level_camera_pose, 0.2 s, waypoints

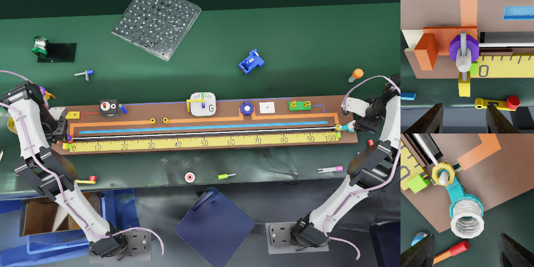R 570 985 318, 2 100 -1, 46 0 89, 52. L -496 982 252, 2 96 -28, 100 -1 3, 33. Camera 1084, 0 96 27, 100 0 0
R643746330502600499546500589052 L376745313502596472600499503033

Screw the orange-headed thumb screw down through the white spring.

R643745330503600501546498589053 L376745313501596472600499503033
